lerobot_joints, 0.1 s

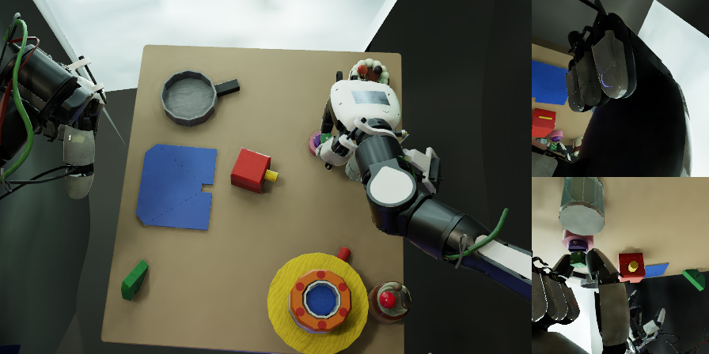R joints -26 -75 67 -90 -41 53, 512 -88 37, 8 75 -65, -99 11 1, 14, tips 44 93 64, 45 52 70, 22 75 5, 35 74 -9, 46 75 -28. L joints 10 -69 86 17 62 37, 435 269 72, -53 -43 -73, 75 16 -64, 89, tips 32 -133 75, 36 -16 79, 22 -73 14, 36 -74 -2, 50 -73 -16. Camera 174 10 870, 31 -1 -95, 5 -100 3
{"right_j1.pos": -26.0, "right_j2.pos": -74.6, "right_j3.pos": 67.1, "right_j4.pos": -90.0, "right_j5.pos": -40.6, "right_j6.pos": 52.9, "right_grip.pos": 15, "right_thumb_x.pos": 43.9, "right_thumb_y.pos": 93.0, "right_thumb_z.pos": 63.9, "right_index_x.pos": 45.2, "right_index_y.pos": 52.3, "right_index_z.pos": 69.8, "right_middle_x.pos": 21.8, "right_middle_y.pos": 74.6, "right_middle_z.pos": 5.1, "right_ring_x.pos": 35.0, "right_ring_y.pos": 74.5, "right_ring_z.pos": -8.8, "right_little_x.pos": 46.2, "right_little_y.pos": 74.6, "right_little_z.pos": -28.1, "left_j1.pos": 10.4, "left_j2.pos": -68.5, "left_j3.pos": 86.4, "left_j4.pos": 16.9, "left_j5.pos": 61.9, "left_j6.pos": 37.0, "left_grip.pos": 95, "left_thumb_x.pos": 31.8, "left_thumb_y.pos": -132.6, "left_thumb_z.pos": 75.1, "left_index_x.pos": 36.2, "left_index_y.pos": -16.4, "left_index_z.pos": 79.2, "left_middle_x.pos": 21.9, "left_middle_y.pos": -73.2, "left_middle_z.pos": 13.8, "left_ring_x.pos": 35.5, "left_ring_y.pos": -74.0, "left_ring_z.pos": -1.8, "left_little_x.pos": 50.4, "left_little_y.pos": -73.1, "left_little_z.pos": -16.1}

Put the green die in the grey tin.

{"right_j1.pos": -21.3, "right_j2.pos": -79.6, "right_j3.pos": 69.4, "right_j4.pos": -84.2, "right_j5.pos": -45.9, "right_j6.pos": 47.4, "right_grip.pos": 0, "right_thumb_x.pos": 43.9, "right_thumb_y.pos": 93.0, "right_thumb_z.pos": 63.9, "right_index_x.pos": 45.2, "right_index_y.pos": 52.3, "right_index_z.pos": 69.8, "right_middle_x.pos": 21.8, "right_middle_y.pos": 74.6, "right_middle_z.pos": 5.1, "right_ring_x.pos": 35.0, "right_ring_y.pos": 74.5, "right_ring_z.pos": -8.8, "right_little_x.pos": 46.2, "right_little_y.pos": 74.6, "right_little_z.pos": -28.1, "left_j1.pos": 10.4, "left_j2.pos": -68.5, "left_j3.pos": 86.4, "left_j4.pos": 16.9, "left_j5.pos": 61.9, "left_j6.pos": 37.0, "left_grip.pos": 100, "left_thumb_x.pos": 31.9, "left_thumb_y.pos": -132.4, "left_thumb_z.pos": 75.2, "left_index_x.pos": 36.3, "left_index_y.pos": -17.1, "left_index_z.pos": 79.2, "left_middle_x.pos": 21.9, "left_middle_y.pos": -73.2, "left_middle_z.pos": 13.8, "left_ring_x.pos": 35.5, "left_ring_y.pos": -74.0, "left_ring_z.pos": -1.8, "left_little_x.pos": 50.4, "left_little_y.pos": -73.1, "left_little_z.pos": -16.1}
